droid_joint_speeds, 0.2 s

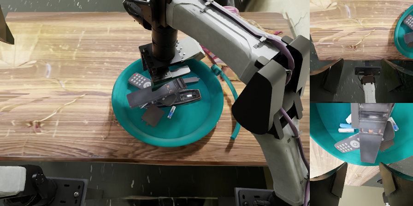R joints 43 136 135 -88 0 111, 320 37 124, 0 1 -100, -93 -38 0, 73. L joints 12 86 111 -88 4 10, 276 357 317, 46 1 -89, 1 -100 -1, 87. Camera 7 -1 599, 43 5 -90, 5 -100 -2

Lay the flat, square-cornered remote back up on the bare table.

[0.01, 0.01, 0.04, -0.02, 0.03, -0.01, 0.16, 0.00, 0.00, 0.00, 0.00, 0.00, 0.00, 0.00]
